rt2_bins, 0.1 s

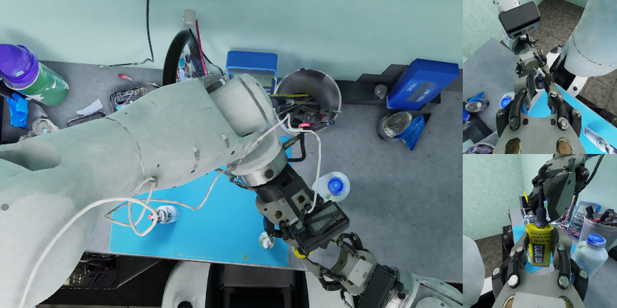R 222 -84 158, 47 86 17, 88 -48 -1, 44. L 227 -82 211, -71 -49 -50, -56 83 0, 15. Camera 290 1 890, 11 6 -99, 1 -100 -6

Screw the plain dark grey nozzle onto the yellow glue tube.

0 128 128 128 128 128 128 255 128 128 128 128 128 128 255
